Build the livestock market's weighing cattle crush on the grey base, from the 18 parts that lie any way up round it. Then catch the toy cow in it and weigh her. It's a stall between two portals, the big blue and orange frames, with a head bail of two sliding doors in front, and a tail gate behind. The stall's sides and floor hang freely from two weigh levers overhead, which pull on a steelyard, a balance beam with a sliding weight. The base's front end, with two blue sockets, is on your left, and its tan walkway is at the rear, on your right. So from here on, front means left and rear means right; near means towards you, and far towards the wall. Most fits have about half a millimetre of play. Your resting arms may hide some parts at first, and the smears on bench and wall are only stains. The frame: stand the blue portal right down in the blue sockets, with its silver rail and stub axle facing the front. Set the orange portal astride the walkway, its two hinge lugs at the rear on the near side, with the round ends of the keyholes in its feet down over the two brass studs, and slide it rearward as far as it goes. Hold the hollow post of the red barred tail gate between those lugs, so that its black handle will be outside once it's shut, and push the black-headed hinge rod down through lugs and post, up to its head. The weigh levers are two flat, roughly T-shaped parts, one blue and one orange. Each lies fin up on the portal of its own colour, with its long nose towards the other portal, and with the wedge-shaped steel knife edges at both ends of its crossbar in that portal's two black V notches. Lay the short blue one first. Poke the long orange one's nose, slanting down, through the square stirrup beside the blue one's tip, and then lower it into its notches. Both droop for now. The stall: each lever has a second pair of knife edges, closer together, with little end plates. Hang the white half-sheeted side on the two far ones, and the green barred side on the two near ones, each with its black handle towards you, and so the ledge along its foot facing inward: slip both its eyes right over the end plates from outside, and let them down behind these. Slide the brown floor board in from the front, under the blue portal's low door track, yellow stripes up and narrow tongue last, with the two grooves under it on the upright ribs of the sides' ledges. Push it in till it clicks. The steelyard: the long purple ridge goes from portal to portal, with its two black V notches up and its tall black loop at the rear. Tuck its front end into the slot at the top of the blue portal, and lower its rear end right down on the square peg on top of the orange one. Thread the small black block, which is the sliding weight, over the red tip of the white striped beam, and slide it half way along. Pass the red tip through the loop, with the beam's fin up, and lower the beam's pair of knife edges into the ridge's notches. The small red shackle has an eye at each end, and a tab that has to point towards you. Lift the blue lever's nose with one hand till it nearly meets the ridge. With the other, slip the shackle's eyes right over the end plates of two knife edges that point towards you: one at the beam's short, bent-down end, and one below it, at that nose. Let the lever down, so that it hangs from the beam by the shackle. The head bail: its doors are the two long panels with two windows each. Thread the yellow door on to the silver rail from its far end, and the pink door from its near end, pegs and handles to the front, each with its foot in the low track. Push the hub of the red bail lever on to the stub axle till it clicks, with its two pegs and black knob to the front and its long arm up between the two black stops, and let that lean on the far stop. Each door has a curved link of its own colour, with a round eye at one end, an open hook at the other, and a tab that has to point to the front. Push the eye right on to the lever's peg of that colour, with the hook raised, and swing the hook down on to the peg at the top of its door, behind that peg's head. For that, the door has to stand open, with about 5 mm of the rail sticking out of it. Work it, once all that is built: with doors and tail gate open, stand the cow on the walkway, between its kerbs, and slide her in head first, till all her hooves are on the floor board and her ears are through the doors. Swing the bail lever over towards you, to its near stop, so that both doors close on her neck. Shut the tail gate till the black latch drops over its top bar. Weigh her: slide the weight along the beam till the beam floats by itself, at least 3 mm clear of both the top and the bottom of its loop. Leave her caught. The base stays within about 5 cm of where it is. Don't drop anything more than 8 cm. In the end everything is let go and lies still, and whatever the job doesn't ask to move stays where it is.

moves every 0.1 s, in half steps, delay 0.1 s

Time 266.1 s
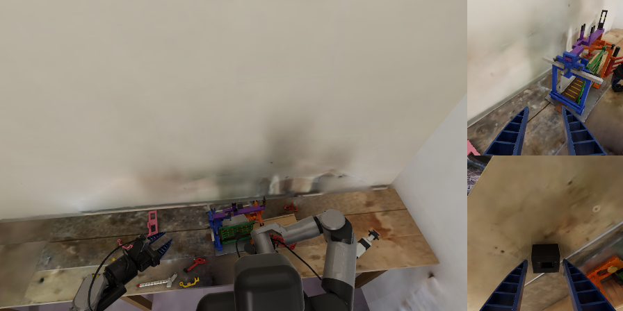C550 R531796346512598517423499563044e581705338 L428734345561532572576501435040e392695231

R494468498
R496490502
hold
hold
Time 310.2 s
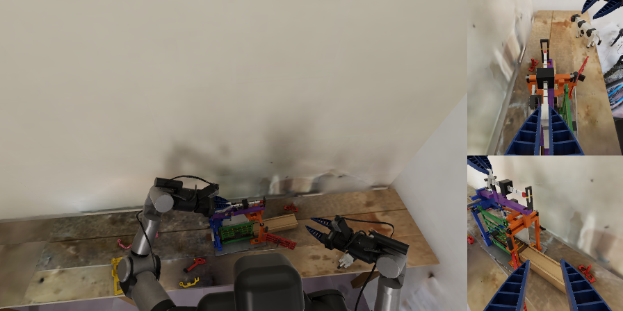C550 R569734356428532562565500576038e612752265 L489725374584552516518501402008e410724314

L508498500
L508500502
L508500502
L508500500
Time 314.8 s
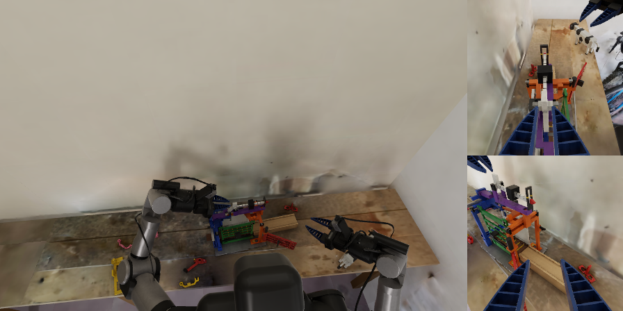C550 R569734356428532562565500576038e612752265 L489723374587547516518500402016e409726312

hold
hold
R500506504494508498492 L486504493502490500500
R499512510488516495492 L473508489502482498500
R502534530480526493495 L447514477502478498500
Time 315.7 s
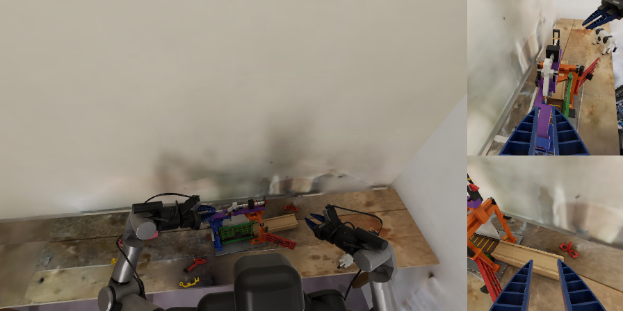C550 R573747371455551573587508548030e615748268 L472726366582544536540502408016e396732292

R473574563484530493500e503494562 L416520460502480496500
R464572548484530495500e493502564 L412520458502478496500
R462574536484530493500 L408520455502478496500
R464576536486534493500 L404522453502476494500e518548411
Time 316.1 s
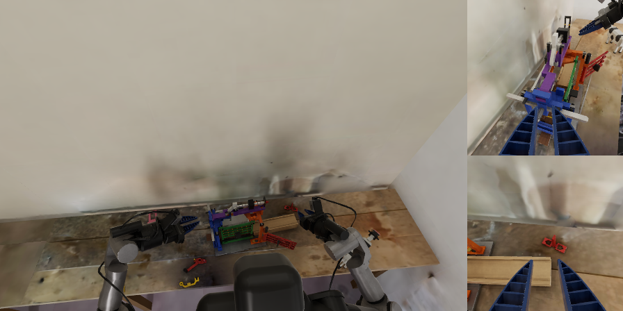C550 R571762383478562576597508521030e614748281 L455729358577541549553503415016e393739272

R468582540486538495500 L400522453502474494500e530552415
R475584553488540495500 L406518455504472492500
R483582563488542493500 L414516458504470492500
R487564551490534494500e437510567 L437514469502474492500
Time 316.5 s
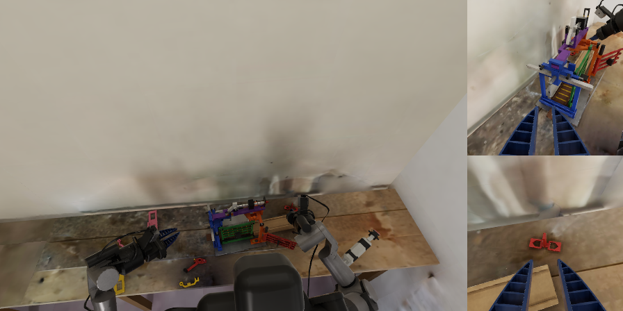C550 R569779394506568573599503489030e602755296 L435733349568536564568502426016e398747255

R490544538494524496500e456502548 L459510480502478494500
R497522518498512498500 L480504491502488496500
R494508504 L494502498
hold
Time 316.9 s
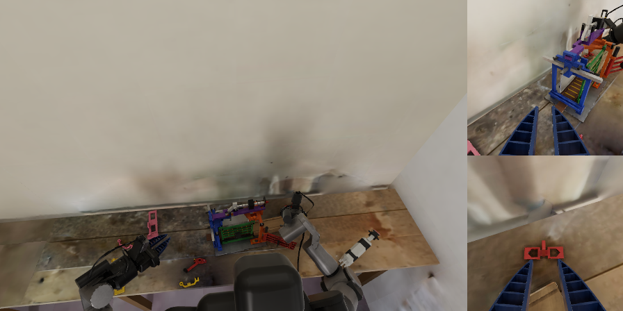C550 R568786400518570569597500474030e593756304 L428735345561532572576500435016e403751247

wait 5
R503516512
R505528524
R509534528
R506532530
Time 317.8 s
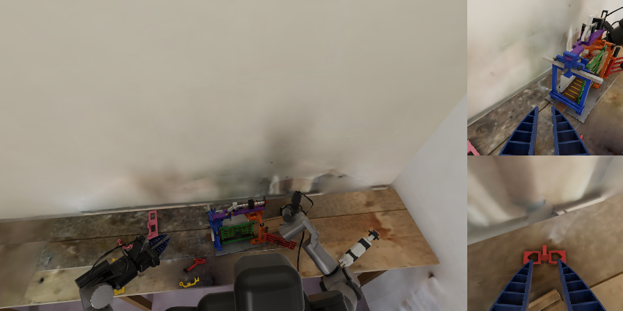C550 R568790404518570569597501474030e592756305 L428735345561532572576500435016e403752247

R507526522
R503518514
R502508508
hold
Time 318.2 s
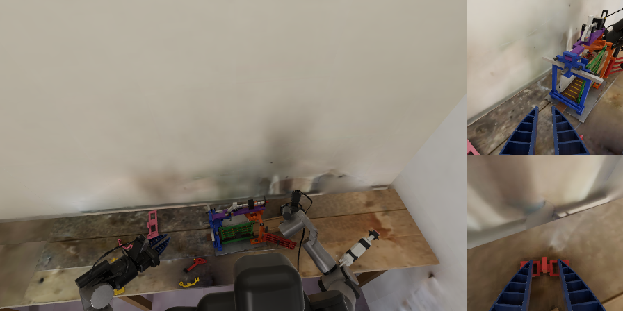C550 R569794408518570569597501474030e591756306 L428735345561532572576500435016e403752247

hold
hold
hold
R500500500500500498470
R500500500500500498470
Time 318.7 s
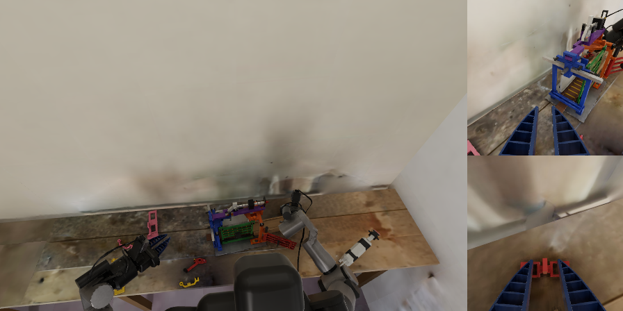C550 R569794408518570569597500474023e591756306 L428735345561532572576500435016e403752247

R498500500498500500485
hold
hold
hold
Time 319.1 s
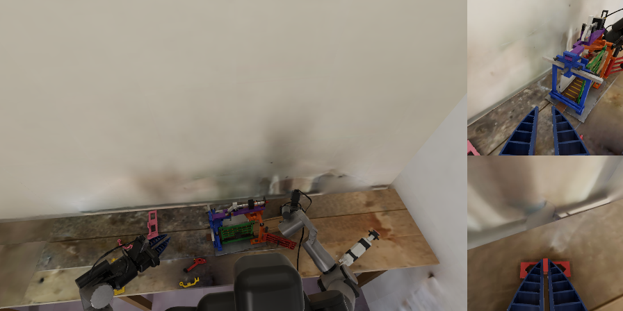C550 R569794408518571568597500474004e590756307 L428735345561532572576500435016e402751247

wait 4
L510496506492496504500
L517492513482490507500
L536490532471486513500
L551494553465482514500
L561494557471486515500
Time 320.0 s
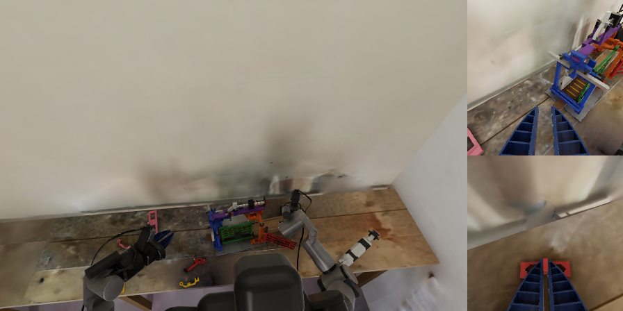C550 R569794408519571568597500474004e590756307 L432734351552547571583492445016e395741251

L559496553475488515500
L556496545479488513500
L552496539483490511500
L541498530486492509500e493402560
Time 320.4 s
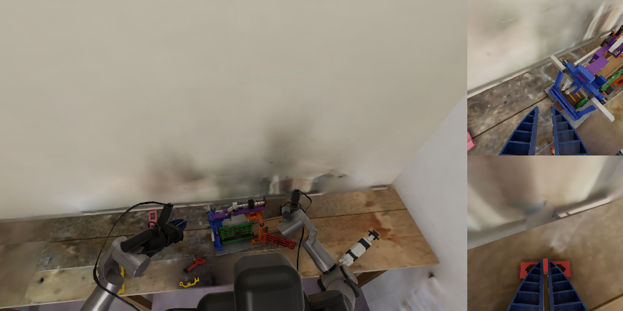C550 R569794408519571568597500474004e590756307 L444733361540563566589489456016e385718266

L529498523490492507500
L523494517492494506500
L519496515494494506500
L521494515494494506500
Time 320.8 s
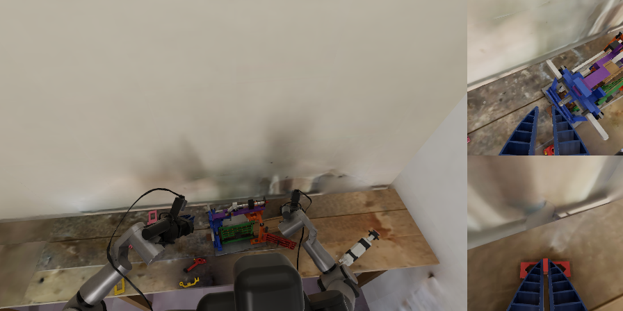C550 R569794408519571568597500474004e590756307 L450734365534570562592489462016e385702276

L525494513492494506500
L535492518490490505500
L545492518488488507500
L557490515486488509500
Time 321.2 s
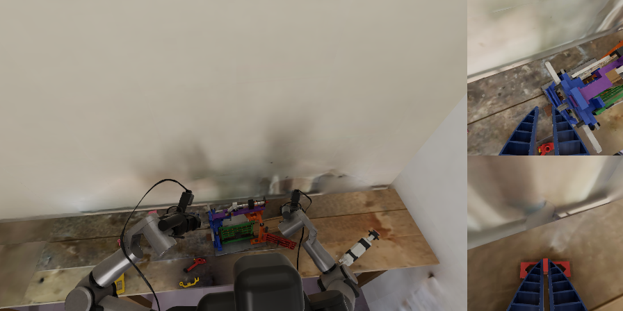C550 R569794408519571568597500474004e590756307 L455734368526577558595491471016e390701290

L562490511484484509500
L556490503484484509500
L550490497485486511500
L543490490485484511500e560448547
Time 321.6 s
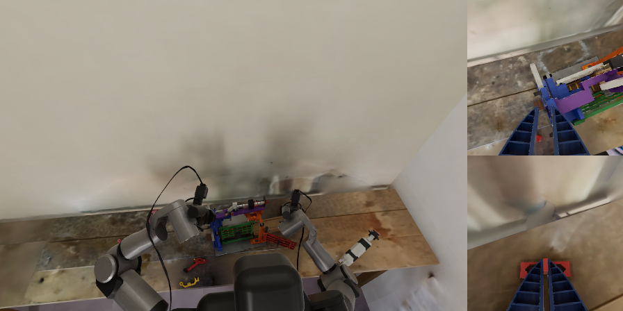C550 R569794408519571568597500474004e590756307 L466734369513586550599494484016e404700310

L539490484486484509500e554440533
L529490481487484511500
L529492477487484511500
L529498473485484511500
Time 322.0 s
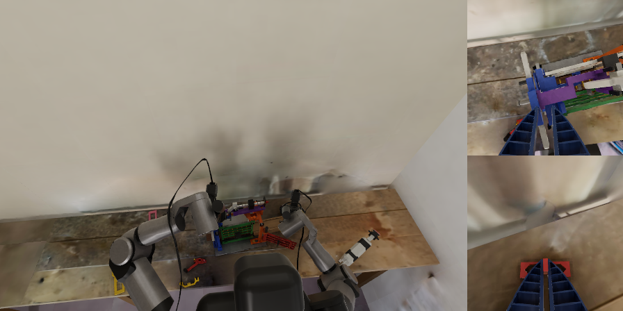C550 R569794408519571568597500474004e590756307 L473733366501591541600500497016e416691319

L527500471485482513500e555450515
L523514477485480515500e558450511
L519522487485478515500
L518538499487482513500
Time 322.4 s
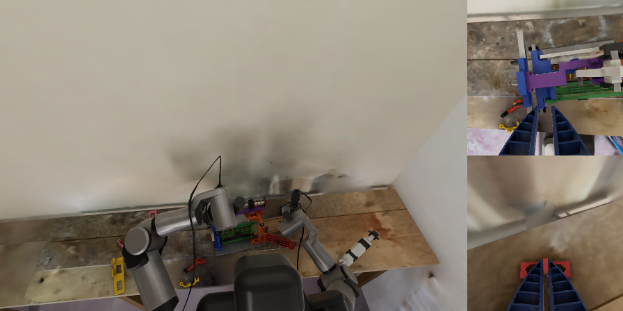C550 R569794408519571568597500474004e590756307 L478735361487595529599510511016e428685323

L517546511491486512500
L508528508496492506500e524488503
L500506502e504482494
L496494504
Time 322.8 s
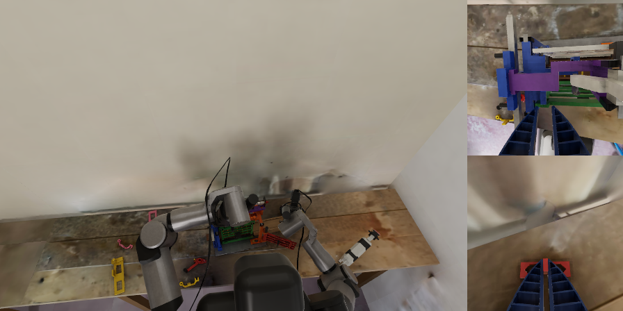C550 R569794408519571568597500474004e590756307 L481743361479595522597517518016e436685326

hold
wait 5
L496512504
L492528506
L490536505
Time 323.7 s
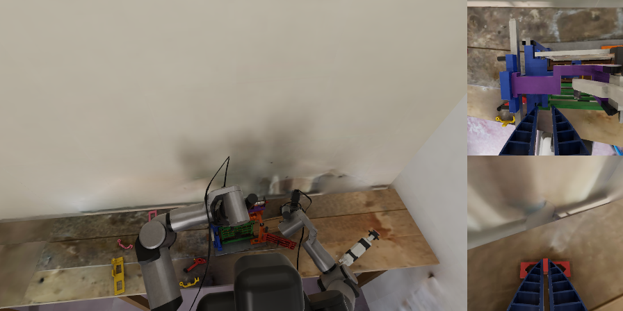C550 R569794408518571568597500474004e590756307 L481743362479595523597517518016e436684326

L492532504e496484494
L494524504e499472490
L492514506
L498510500
